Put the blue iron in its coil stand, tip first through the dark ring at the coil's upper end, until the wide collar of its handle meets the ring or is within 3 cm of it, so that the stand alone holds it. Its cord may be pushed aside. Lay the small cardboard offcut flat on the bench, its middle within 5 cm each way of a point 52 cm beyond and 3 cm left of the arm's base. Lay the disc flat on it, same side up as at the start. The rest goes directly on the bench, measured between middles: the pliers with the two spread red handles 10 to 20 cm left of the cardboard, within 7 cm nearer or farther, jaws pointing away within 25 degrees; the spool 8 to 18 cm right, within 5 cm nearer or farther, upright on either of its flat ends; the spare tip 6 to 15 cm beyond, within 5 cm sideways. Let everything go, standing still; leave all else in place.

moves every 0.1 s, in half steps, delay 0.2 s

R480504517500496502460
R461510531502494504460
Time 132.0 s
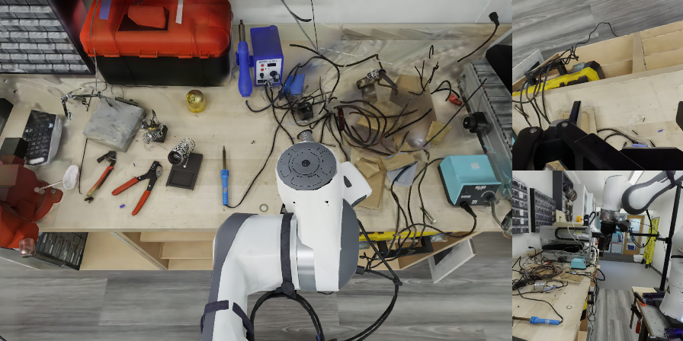C563 R536672301522597506406519529088e502566187

R439516550502490506460
R424518564504488508469
R418518572504490508478
R416518576502490508487
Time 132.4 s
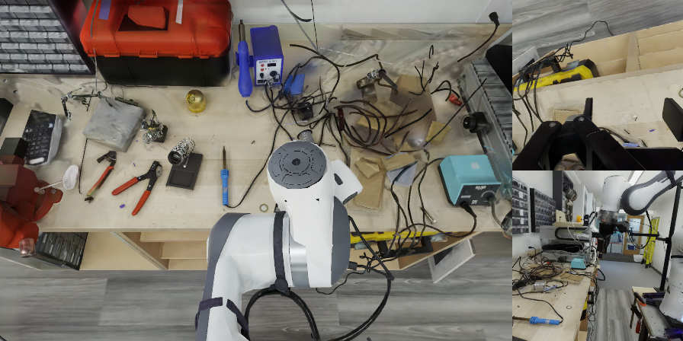C563 R530674305520598508405518525059e503565190

R418520578502490510500
R418520580502490510500
R440514562502494508500
R440514562502494508500
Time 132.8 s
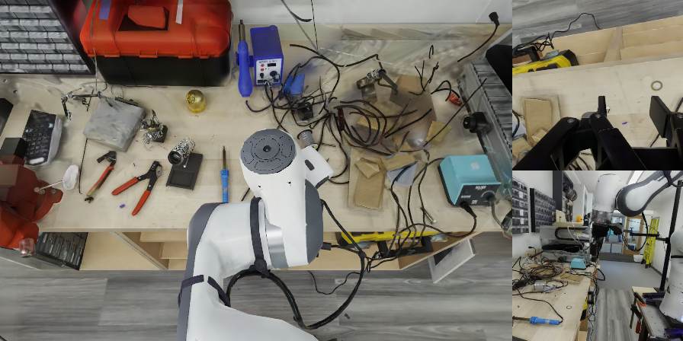C563 R519676314517598510403515518046e505563198

R434514564502492508500
R424516570504492510500
R439512556502494508500
R437516560502494508500
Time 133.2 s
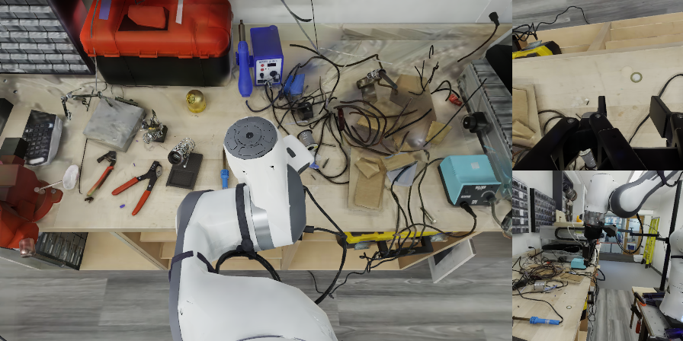C563 R510679321514598512402512514046e505562206

R434516564502492508500
R422516572504492510500
R437514558502494508500
R435514560502494508500
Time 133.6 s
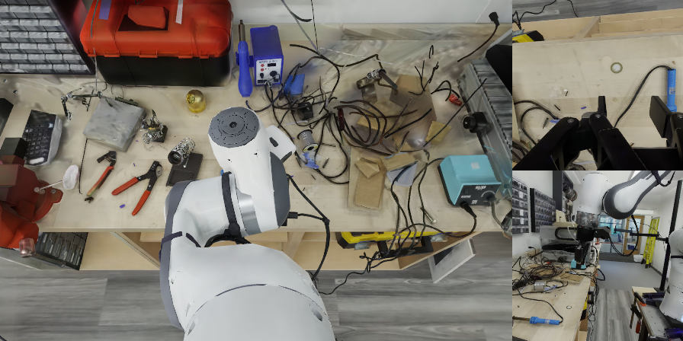C563 R502681328510599513401509509046e505562214

R432516562502492508500
R422516570504492510500
R437514556504494508500
R437514556502494508500
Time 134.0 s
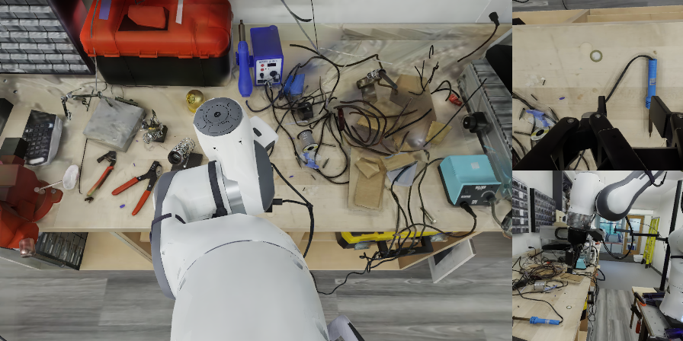C563 R493683335507599515400507504046e505563222

R441514556502494508500
R441510556502494508500
R445510551502496508500
R455508543502496508500
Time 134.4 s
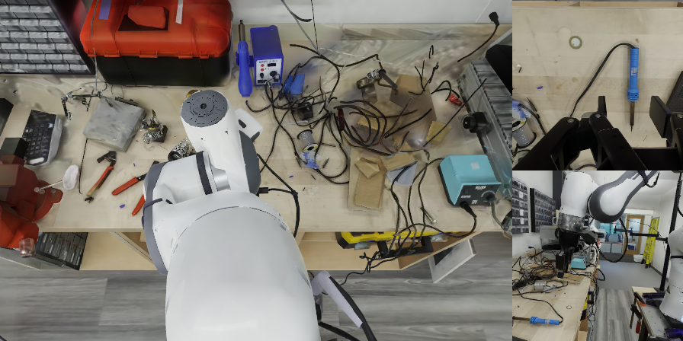C563 R485685341504599516400504500046e505564229

R461506537502498506500
R467504533502498506500
R469502529502498506500
R471502527502498504500
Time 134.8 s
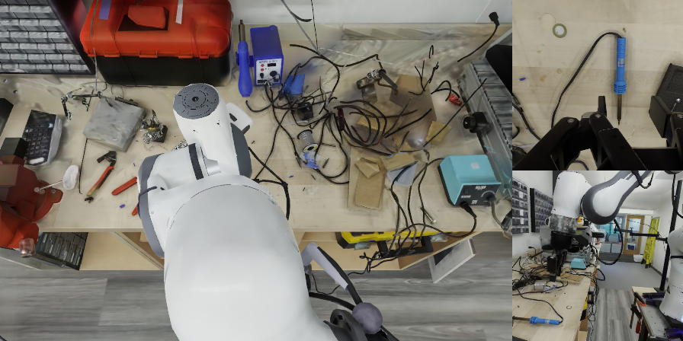C563 R481687345502599516400503498046e504565234

R473502527
R473502525502498504500
R475502525
R481500521
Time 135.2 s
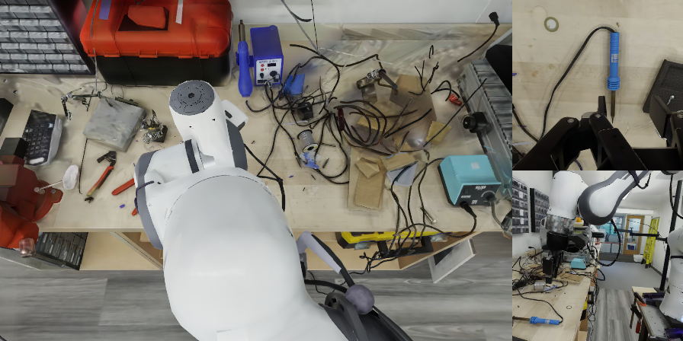C563 R478687348501599516400502496046e504566237

R484498518
R488498514
R490496512
R490496512
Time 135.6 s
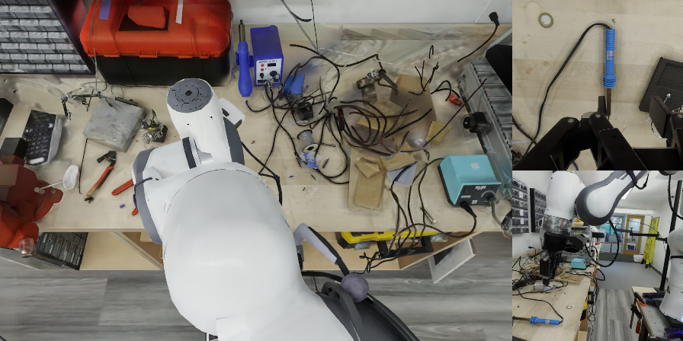C563 R477688349500599516400501496046e504566239

R490496512
R492498510
R494500506
R496502502
hold
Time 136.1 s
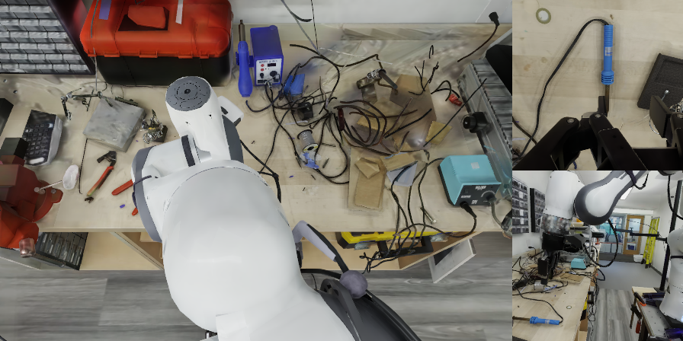C563 R476687350500599517400501496046e504567239

hold
hold
hold
R504522502504500502500
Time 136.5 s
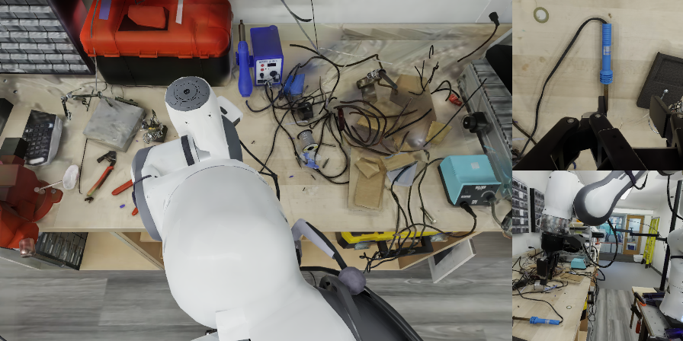C563 R475688350500599517400500496046e504567240

R506548504508498502500
R510578502510498502500
R516598500512500500500
R520606497512500498500
R518606500512498498500
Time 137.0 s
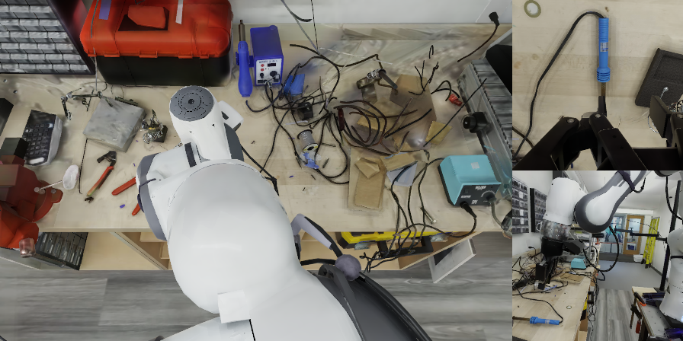C563 R475695352497598522400498496046e504569244

R514604500512498498500
R512594500512498498500
R510588500510498498500
R508582500508498498500
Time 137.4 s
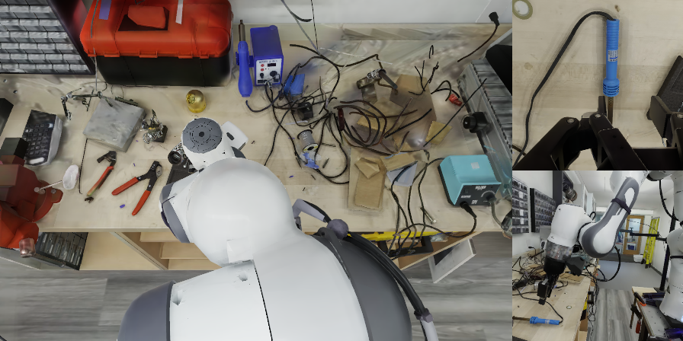C563 R477711353498596528400499497046e503573253

R506558498
R504550500
R504542504
R504540508
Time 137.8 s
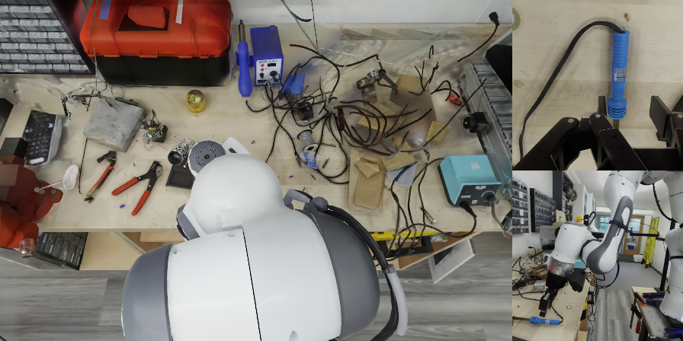C563 R477722353498595530400499497046e501578261

R504532510
R504530508
R504526508
R504524508
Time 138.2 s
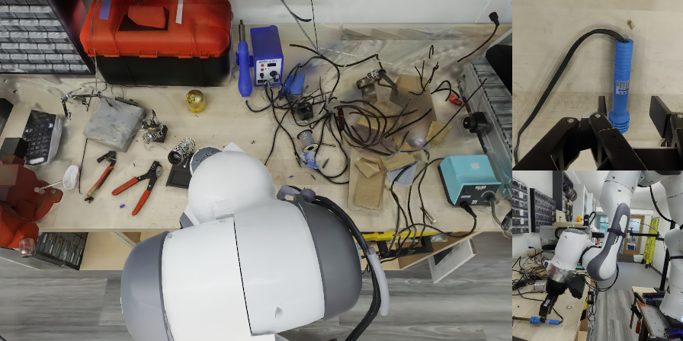C563 R477727353498595531400499497046e499581264

R504522506
R504522506
R504522506
R504518504
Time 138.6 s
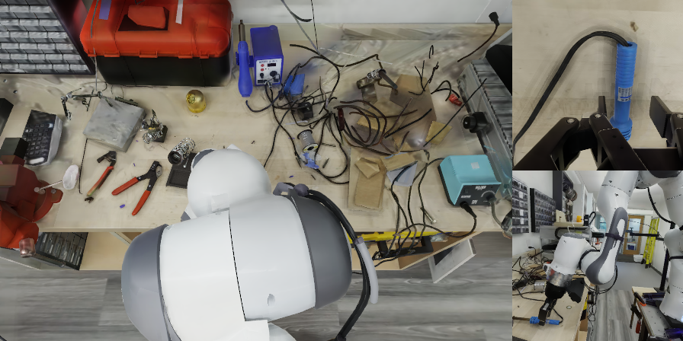C563 R477730354498595531400499497046e497584267

R504512504
R504506502
R504502502
R504500500
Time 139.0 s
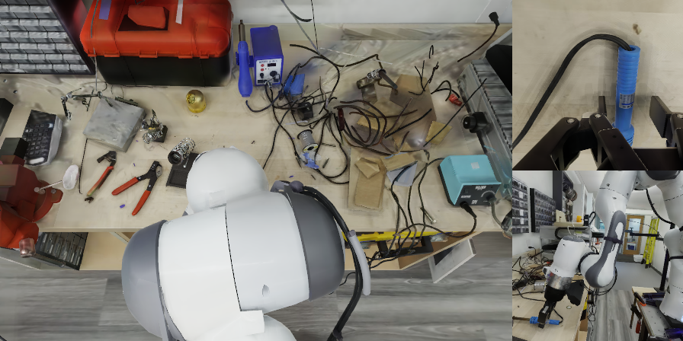C563 R477732354498595531400499497046e497585268

R506500500
R504500500
hold
hold
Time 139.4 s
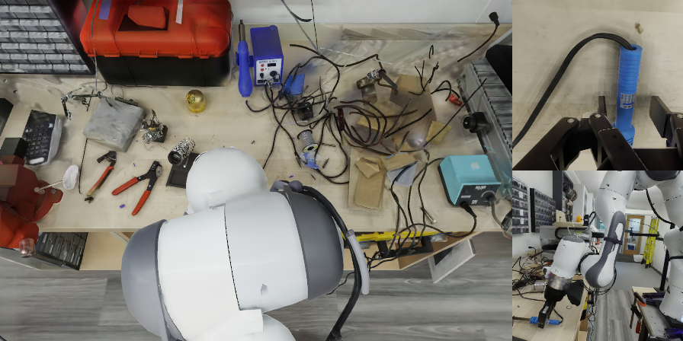C563 R478732355498595531400500496046e496585268

hold
hold
R500500500500500500460
R500500500500500500460
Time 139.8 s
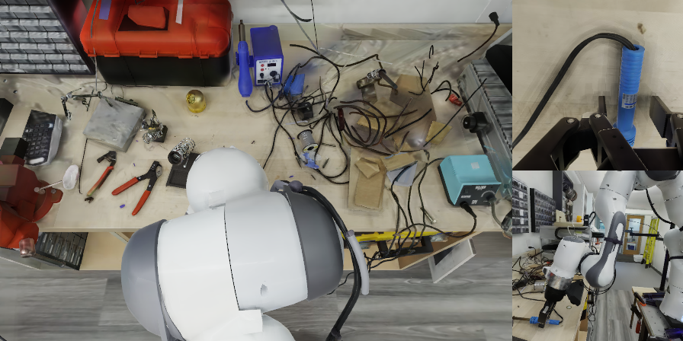C563 R478732354499595531400500496046e496585268

R502500500500500500460
R500500500500500500466
R500500500500500500475
R500500500500500500479
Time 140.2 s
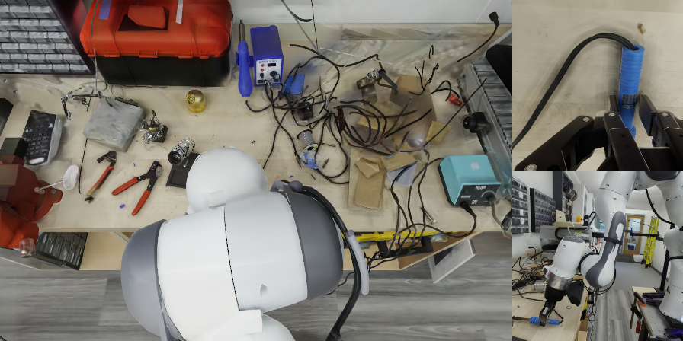C563 R478732355499595531400500496022e496585268

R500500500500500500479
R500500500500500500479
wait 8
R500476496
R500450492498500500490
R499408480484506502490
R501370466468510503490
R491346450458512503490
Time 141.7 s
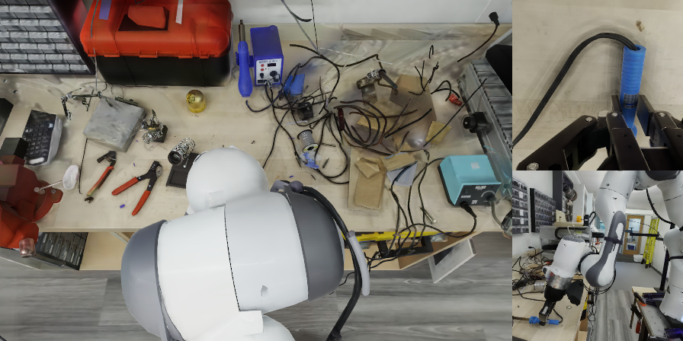C563 R477730354498595530400499497022e499583266

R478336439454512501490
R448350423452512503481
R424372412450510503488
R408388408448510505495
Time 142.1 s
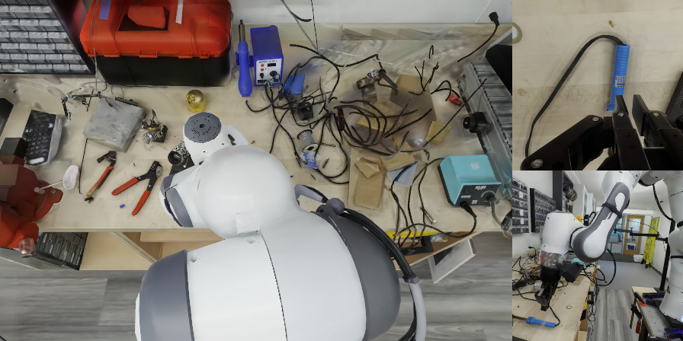C563 R474709350499599510400498507006e504575256

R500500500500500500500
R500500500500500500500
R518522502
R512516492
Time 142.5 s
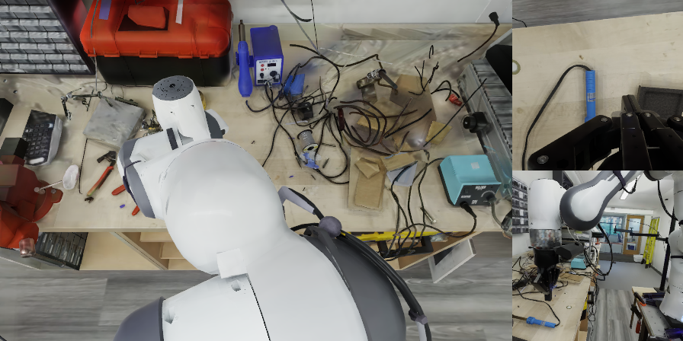C563 R466699345498600499401499511001e503572250

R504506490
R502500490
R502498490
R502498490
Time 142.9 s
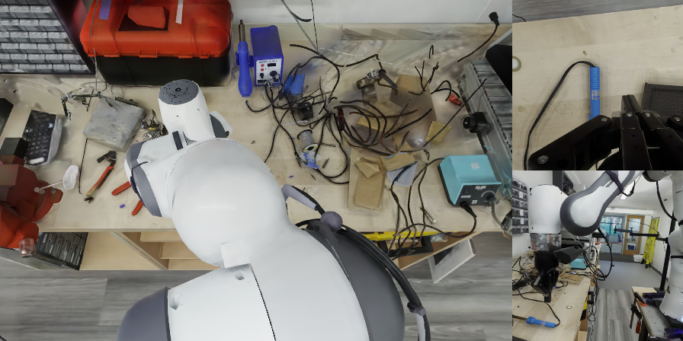C563 R467701345498600499401499511001e503572252

R512516500510498498540
R520532509518498498540
R533554521530500495540
R541568529536500495535
R533556521526500497526
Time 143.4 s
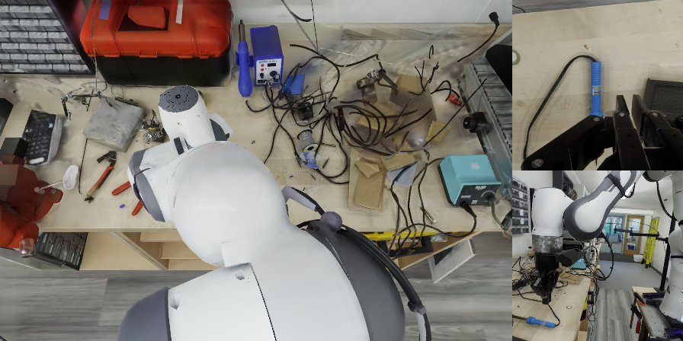C563 R469704347500600507400499509020e504573253

R527562521526500497518
R523566527532502497509
R517570528526502497500
R510576518516502500500
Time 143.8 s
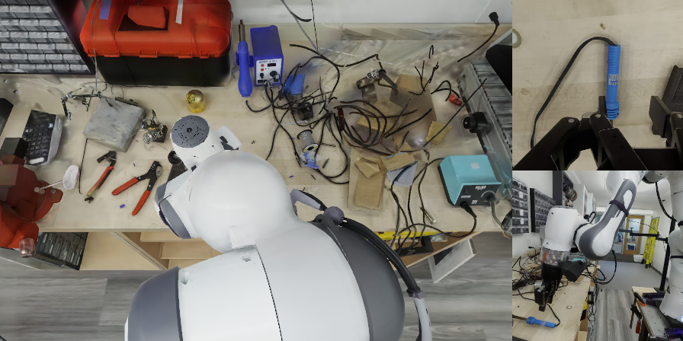C563 R475713352502597524400500509047e503575256

R504556514
R502548518
R503540522
R503538526
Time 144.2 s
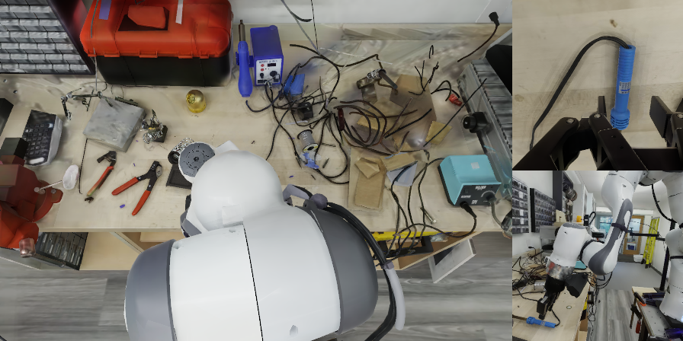C563 R476723352502595530400499509047e501579262

R503534524
R503532522
R501528522
R501526522
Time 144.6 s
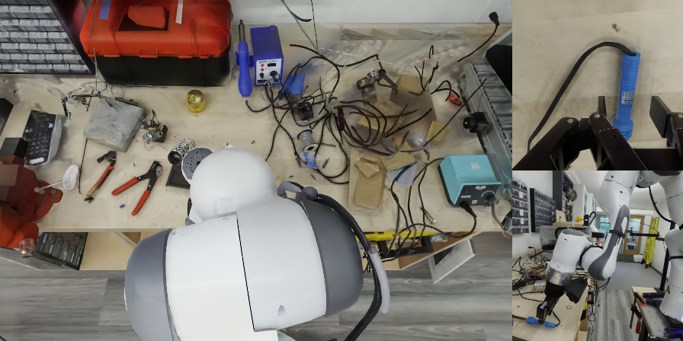C563 R476727353502595530400499509047e499582265

R501524522
R503524520
R503524520
R502518518
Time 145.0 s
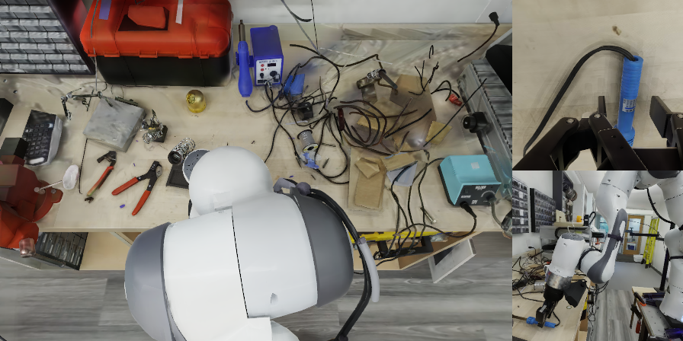C563 R476730354502595530400499509047e498584267

R502512518
R502508518
R502504518
R502504516
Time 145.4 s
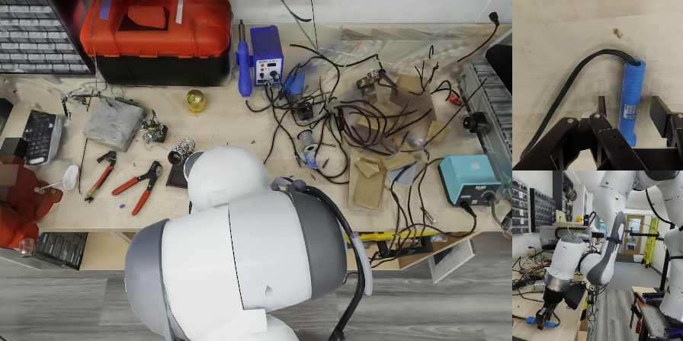C563 R476732354502595530400499509047e497585268

R504504516
R502504512
R502504508
R500504504
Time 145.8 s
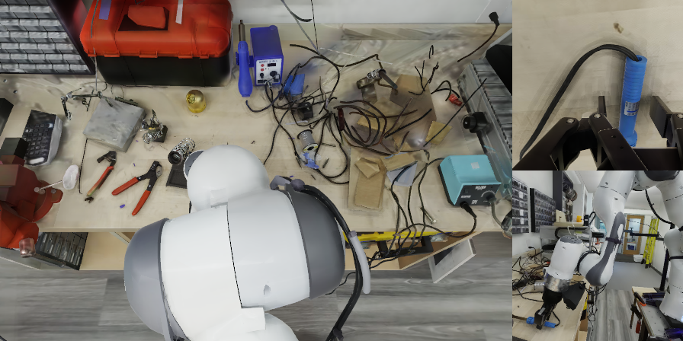C563 R476732355502595531400499509047e497586269

hold
hold
hold
hold
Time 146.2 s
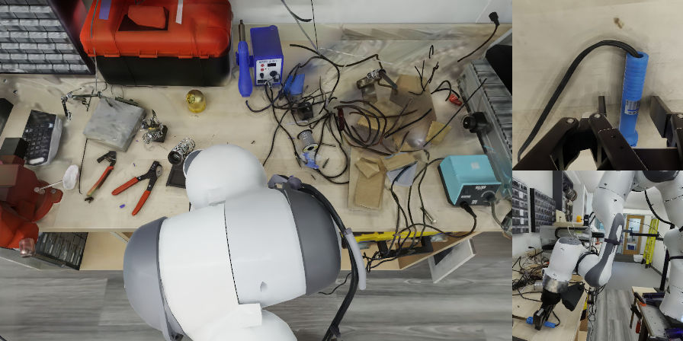C563 R476733356503595531400500510047e496587269

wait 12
R500494502
R500490506498502498500
R500490506
R500492506
R498492504498502500460
R498496500498502500460
R498496500498502500460
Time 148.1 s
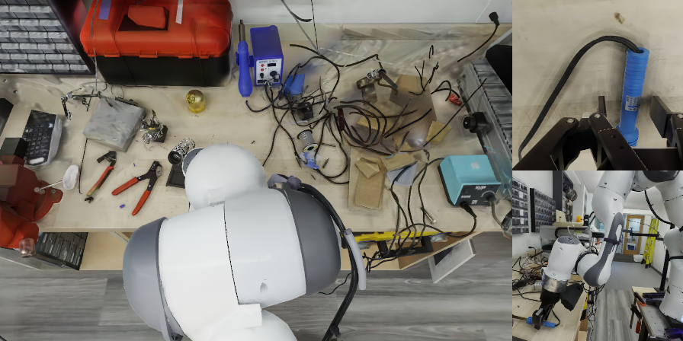C563 R476732357504595531400501510044e496586269

R498496500498502500466
R498496500498502500475
R500496502500502502479
R500496502500500502479
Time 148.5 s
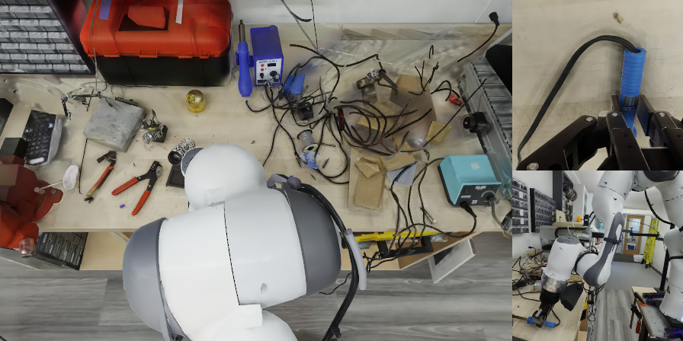C563 R476732357504595530401501510021e496586269

R502498502500500500479
hold
hold
hold
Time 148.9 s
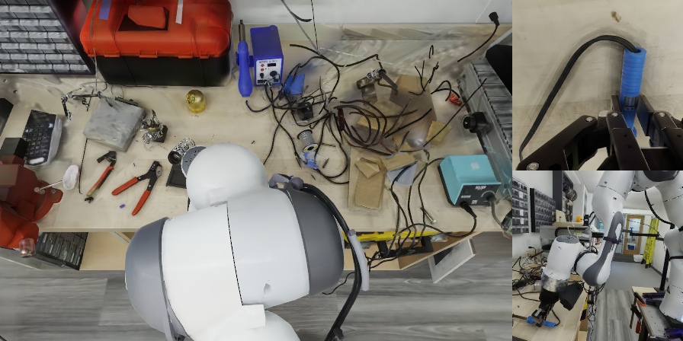C563 R476732357504595530401500512021e497586269

hold
hold
hold
hold
hold
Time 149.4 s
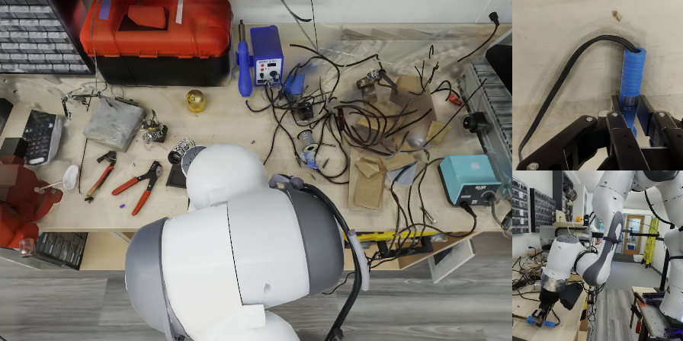C563 R476732357504595530401501511021e497586269

R500474496
R500450492
R497410478484502502490
R497378464470504507490
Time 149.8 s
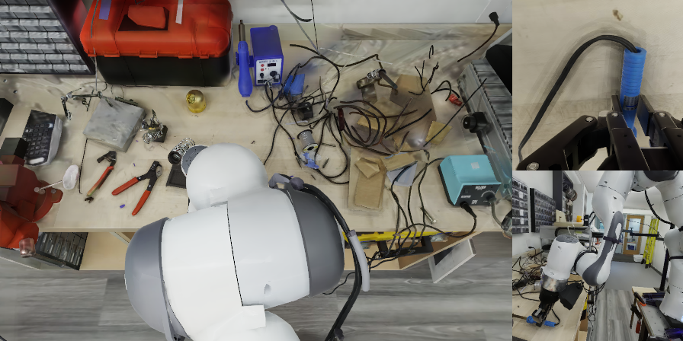C563 R476730357504595530401501511021e499584267

R485360444460506509490
R474354435456504509490
R452370427456504507490
R430388426456506509490
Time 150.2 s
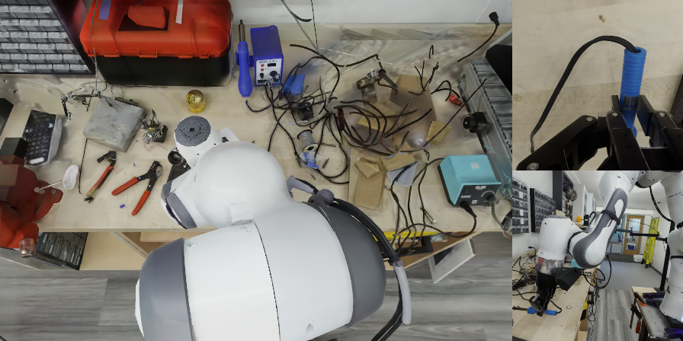C563 R473713352502599512401500514021e504577259

R418402428456508509490
R416408434456508509490
R418410440456510509490
R421408446456510509490
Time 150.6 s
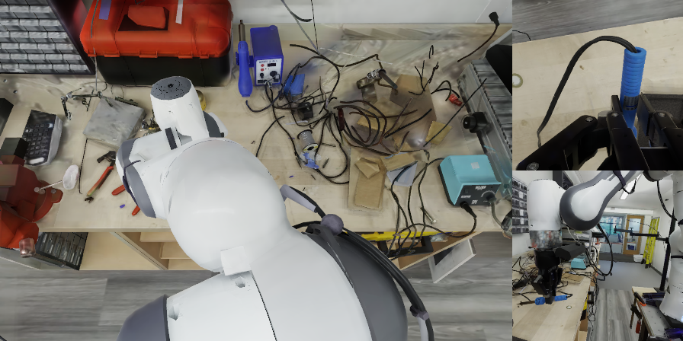C563 R461695338498599488401500517021e503571250

R419426466466510507490
R422446486476510505490
R426470500482510500490
R444490511488510500490
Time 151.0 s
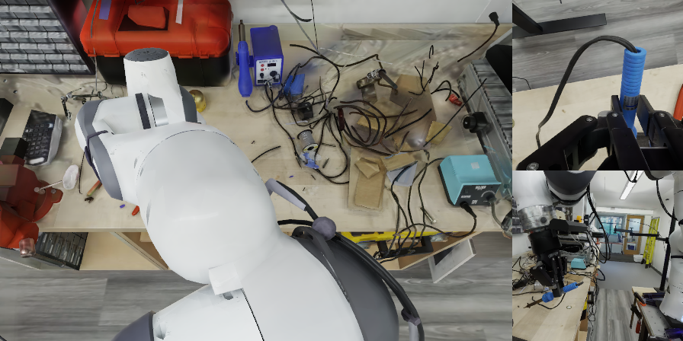C563 R449681328494595469402499518021e502571250

R453508525492510498490
R461518535496510498490
R465520541496510498490
R471520539498510498490
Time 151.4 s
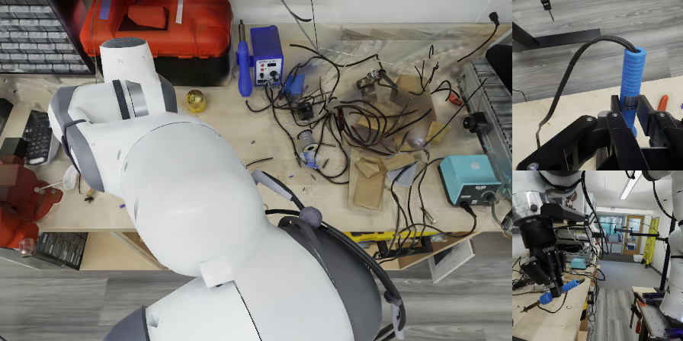C563 R441679326493593464402499518021e500573252

R483520540500510496490
R493522542500510496490
R501522542500510494490
R505524544502508494490
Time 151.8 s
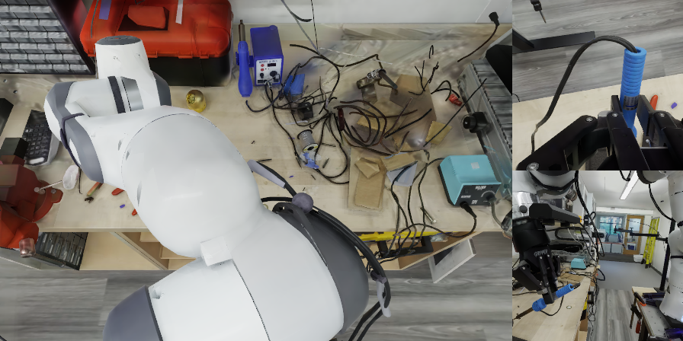C563 R437680328491593463402498518021e499575256

R507526544502508492490
R509524542502508492490
R509520538502508492490
R509518532502508492490
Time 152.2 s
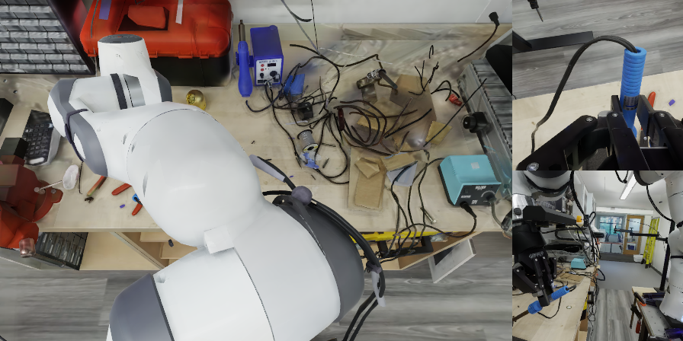C563 R436682331490592463402497519021e499577258

R511516530502508492490
R511514528504508492490
R511514528504508492490
R509514524502506494490
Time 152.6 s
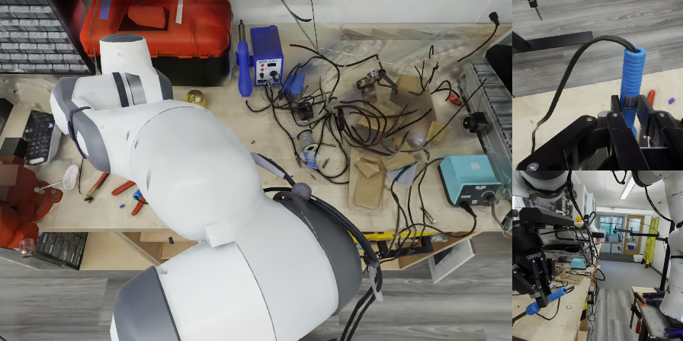C563 R437682332491592463402498519021e499578260

R504512518502504496490
R500508510
R498502504
hold
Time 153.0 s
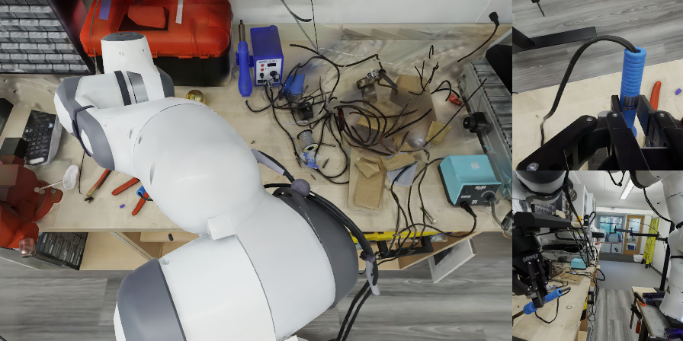C563 R438684335492593464402501522021e499579261

hold
hold
R502498498
R504498498
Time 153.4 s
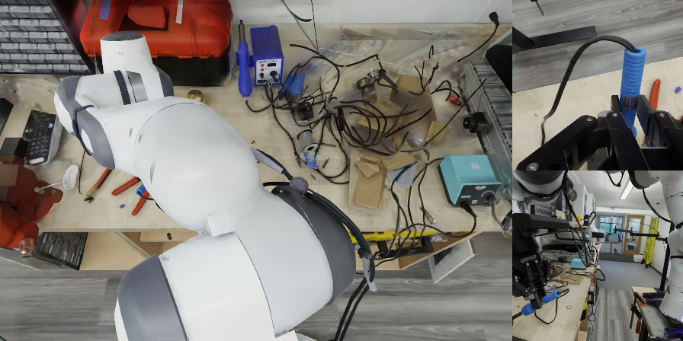C563 R437684335492593464402501522021e499579262

R504498498
R504498498
R504498498
R504498498
R504498498
R502498496
R502500496
R502500496
R502502496
R502502496
R502502496
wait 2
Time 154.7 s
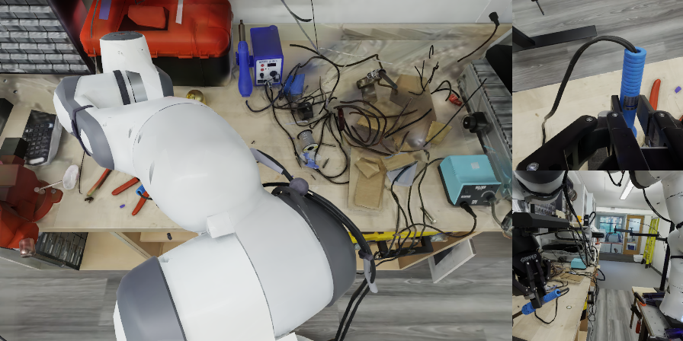C563 R438684335493593464402501522021e499579262

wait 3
R500506510
R502512518
R505516526
R503520530
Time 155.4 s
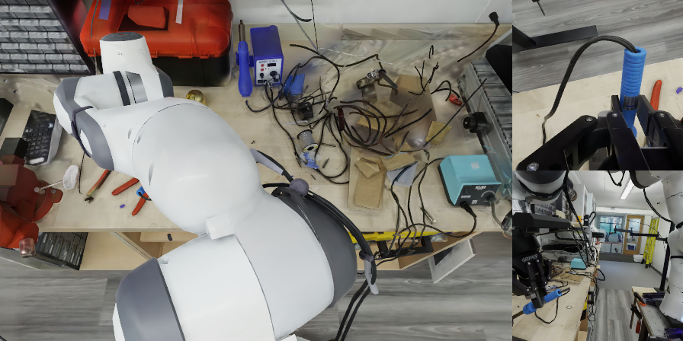C563 R438684335493593464402501522021e499579261

R501524534
R497528538
R493528540
R491528542
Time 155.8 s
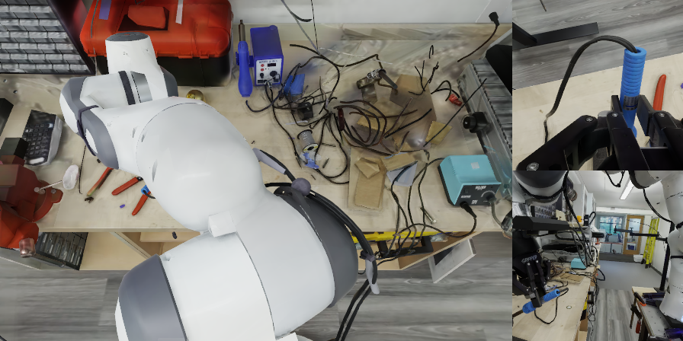C563 R440685337493593465403501522021e499580262

R489526538
R489526536
R489526532
R489524530
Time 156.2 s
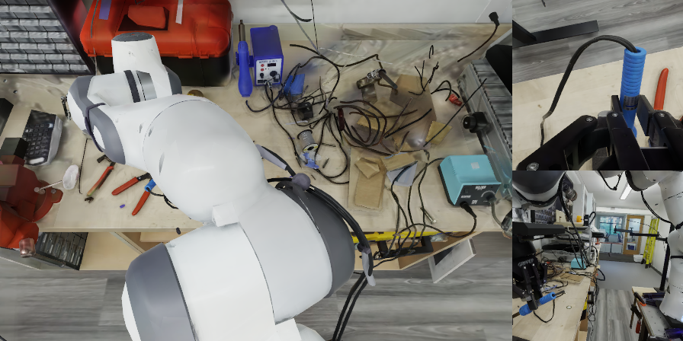C563 R441688340493593465403501522021e499582265

R489524528
R489524528
R489522526
R489518522
